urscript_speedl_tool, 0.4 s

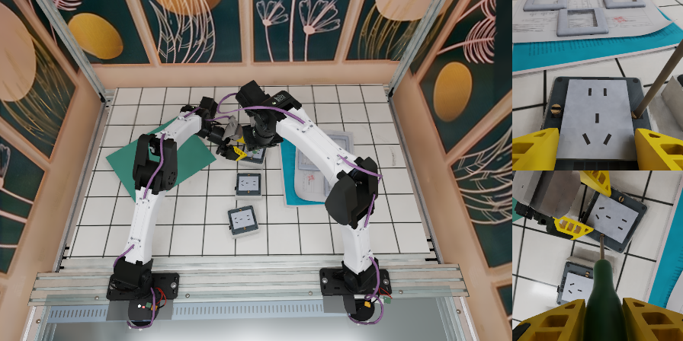R 1 747 505, -16 95 27, 96 8 29, 24. L -41 885 581, 88 43 -20, -22 -1 -98, 50. Camera 933, 0 87 49, 100 0 0

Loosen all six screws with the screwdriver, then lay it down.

speedl(in_tool([0.002, 0.003, 0.000, 0.09, -0.01, -0.66]), a=5) # right
rq_move(255) # right
speedl(in_tool([0.001, 0.001, 0.001, -0.01, 0.00, 0.00]), a=5) # left
rq_move(133) # left
